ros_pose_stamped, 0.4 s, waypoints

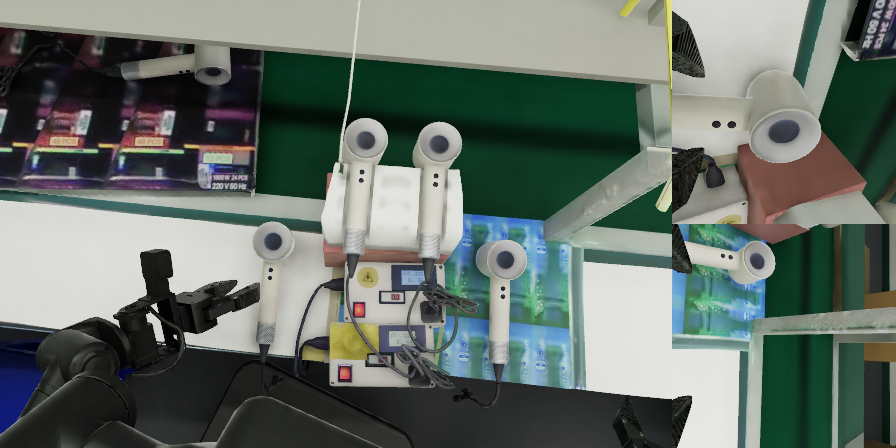R 381 -436 270, 75 33 -57, 40 -92 -2, 95. L 269 241 96, 67 -32 -67, 19 -80 56, 60. Camera 173 5 1148, 26 12 -96, 43 -90 0
right_pose: {position: {x: 0.3814, y: -0.4359, z: 0.2697}, orientation: {x: -0.869, y: -0.177, z: -0.451, w: 0.101}}
right_gripper: {position: 0.0946}
left_pose: {position: {x: 0.2688, y: 0.2408, z: 0.0959}, orientation: {x: 0.894, y: 0.193, z: 0.320, w: 0.246}}
left_gripper: {position: 0.0601}

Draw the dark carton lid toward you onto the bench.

left_pose: {position: {x: 0.2702, y: 0.3444, z: 0.1031}, orientation: {x: 0.780, y: 0.377, z: 0.386, w: 0.316}}
left_gripper: {position: 0.0249}
